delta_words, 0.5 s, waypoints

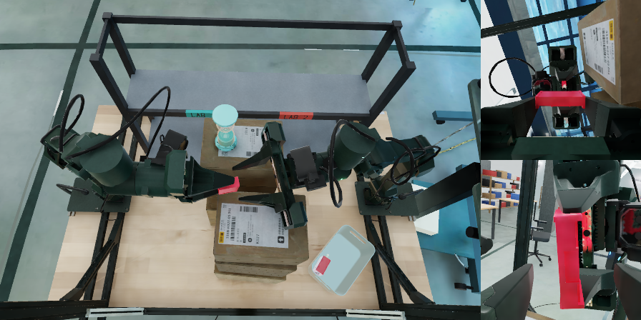R 15 474 180, -97 -7 -23, -22 -16 96, 50. L -12 467 175, 100 7 -2, -6 98 21, 62. Camera 1028, 2 90 43, 100 -3 0

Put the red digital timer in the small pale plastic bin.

R left 22 up 2 near 5 tipaway 0 close 41 L away 2 tipnear 3 ccw 1 close 16
